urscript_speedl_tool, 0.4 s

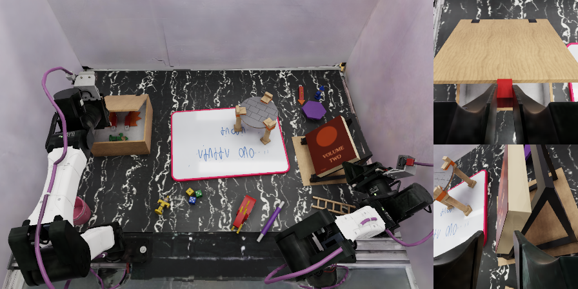R 411 777 388, -11 16 98, 85 53 1, 35. L -339 703 530, -5 46 89, 100 -1 5, 18. Camera 930, 1 86 51, 100 -1 0

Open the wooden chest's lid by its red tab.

speedl(in_tool([0.000, 0.000, 0.000, 0.00, 0.00, 0.00]), a=5) # right
rq_move(154) # right
speedl(in_tool([0.165, 0.001, 0.087, -0.01, 0.08, 0.00]), a=5) # left
rq_move(215) # left
